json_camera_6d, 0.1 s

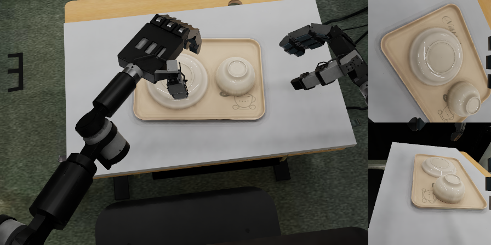R 276 -121 1065, -77 49 41, -14 50 -86, 114, tips -110 -43 144, -160 -172 131, -134 -193 131, -109 -214 122. L -12 -113 1095, 10 55 83, -11 -82 56, 114, tips -112 42 144, -159 172 129, -134 194 129, -108 213 121. Camera 1157, 0 -36 -93
{"right": {"position": [0.276, -0.121, 1.065], "rotation": [0.624, 0.716, 0.314, -0.137, 0.496, -0.857], "gripper": 0.114, "thumb": [-0.110, -0.043, 0.144], "index": [-0.160, -0.172, 0.131], "middle": [-0.134, -0.193, 0.131], "ring": [-0.109, -0.214, 0.122]}, "left": {"position": [-0.012, -0.113, 1.095], "rotation": [-0.989, 0.146, 0.024, -0.108, -0.824, 0.557], "gripper": 0.114, "thumb": [-0.112, 0.042, 0.144], "index": [-0.159, 0.172, 0.129], "middle": [-0.134, 0.194, 0.129], "ring": [-0.108, 0.213, 0.121]}}

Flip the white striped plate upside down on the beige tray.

{"right": {"position": [0.280, -0.122, 1.064], "rotation": [0.606, 0.733, 0.310, -0.142, 0.483, -0.864], "gripper": 0.114, "thumb": [-0.109, -0.043, 0.143], "index": [-0.160, -0.172, 0.131], "middle": [-0.134, -0.193, 0.131], "ring": [-0.109, -0.213, 0.122]}, "left": {"position": [-0.010, -0.112, 1.094], "rotation": [-0.989, 0.145, 0.027, -0.105, -0.823, 0.558], "gripper": 0.113, "thumb": [-0.112, 0.043, 0.143], "index": [-0.159, 0.172, 0.129], "middle": [-0.134, 0.194, 0.129], "ring": [-0.108, 0.213, 0.121]}}
